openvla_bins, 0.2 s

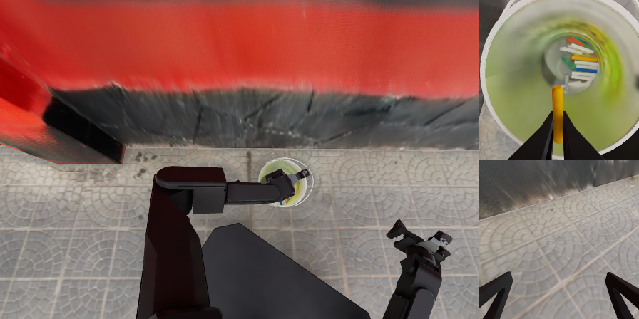R 606 249 661, 54 -45 72, 82 49 -30, 99. L 149 99 746, 11 11 99, 43 89 -15, 9. Base. Camera 950, 2 -31 -95

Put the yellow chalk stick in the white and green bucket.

128 128 128 128 128 128 253 129 133 147 120 124 130 0 128 128 128
